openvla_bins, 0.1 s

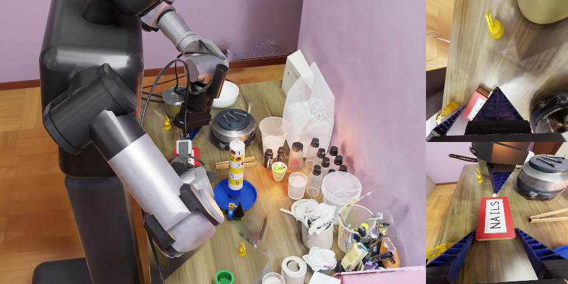R -77 91 1526, -5 -13 99, 100 -4 5, 95. L -81 0 1622, -26 73 63, 80 -20 56, 0. Camera 1110, 0 -74 -67

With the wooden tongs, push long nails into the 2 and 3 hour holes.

128 128 128 128 128 128 237 128 127 128 128 128 127 0
